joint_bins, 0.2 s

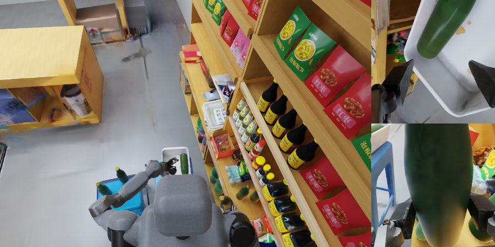R joints -112 67 25 94 -8 25 20, 253 -298 110, 94 4 -35, 18 -91 38, 60. L joints 34 -58 28 -86 58 -8 36, 525 40 112, 48 -44 -76, -44 64 -64, 67. Camera -122 7 1573, 56 -3 -82, -3 -100 2

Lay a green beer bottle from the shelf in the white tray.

134 127 123 131 111 116 128 121 137 136 119 124 118 132 120 193
